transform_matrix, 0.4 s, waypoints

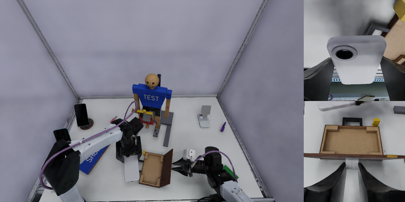R 171 -131 105, 22 95 -21, 98 -21 3, 20. L 224 91 84, 2 -2 -100, 13 -99 2, 73. Camera -79 -18 836, 69 -1 -72, -2 -100 0
right matrix: 0.017 0.976 0.216 0.171 0.213 -0.214 0.953 -0.131 0.977 0.029 -0.211 0.105; gripper: 0.020
left matrix: 0.991 0.131 0.019 0.224 0.131 -0.991 -0.016 0.091 0.017 0.018 -1.000 0.084; gripper: 0.073

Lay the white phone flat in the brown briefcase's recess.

right matrix: 0.017 0.977 0.215 0.171 0.212 -0.213 0.954 -0.131 0.977 0.029 -0.211 0.105; gripper: 0.013
left matrix: 0.997 -0.060 -0.052 0.222 -0.064 -0.995 -0.083 0.022 -0.047 0.086 -0.995 0.105; gripper: 0.032
